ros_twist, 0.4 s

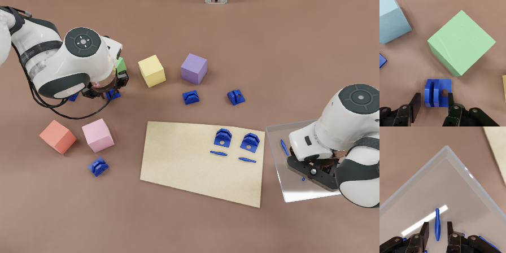R 330 -243 18, -1 0 -100, 50 86 0, 28. L 559 330 26, 27 14 -95, 45 -89 0, 41. Camera 2 13 876, 46 7 -88, 5 -100 -5

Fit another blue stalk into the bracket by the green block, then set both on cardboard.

right_twist: {linear: {x: 0.001, y: 0.001, z: 0.000}, angular: {x: 0.00, y: 0.00, z: 0.01}}
right_gripper: {position: 0.000}
left_twist: {linear: {x: -0.002, y: 0.000, z: 0.000}, angular: {x: 0.00, y: 0.00, z: 0.01}}
left_gripper: {position: 0.000}
